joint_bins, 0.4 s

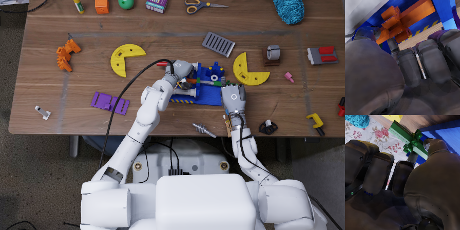R joints -74 -35 -31 -107 -76 -31 -22, 490 -170 45, 70 -5 -71, -70 14 -70, 17, tips -54 -155 227, -53 -180 227, -25 -142 130, -7 -150 124, 12 -154 121. L joints 52 14 31 -109 71 10 -38, 509 -35 51, 1 -21 -98, 100 -6 2, 17, tips -51 152 225, -52 178 225, -20 146 129, -1 148 123, 18 153 118. Camera -14 54 1279, 29 -1 -96, -2 -100 0

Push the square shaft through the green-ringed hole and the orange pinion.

130 131 124 128 124 125 131 0 128 128 128 128 128 128 128 128 128 128 128 128 128 128 128 128 128 128 128 128 128 128 0 128 128 128 128 128 128 128 128 128 128 128 128 128 128 128
